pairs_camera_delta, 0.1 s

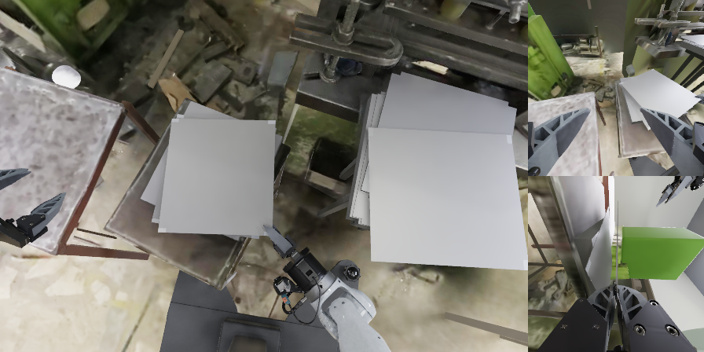R 11 113 766, -67 -71 22, -2 -28 -96, 2. L -395 18 597, 42 -52 74, 85 50 -13, 79. Camera 837, 0 -25 -97

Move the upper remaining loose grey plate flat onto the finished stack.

R: position x=+3 y=+9 z=-7 rotation rx=+0.3 ry=-0.8 rz=+0.8 grip=-2
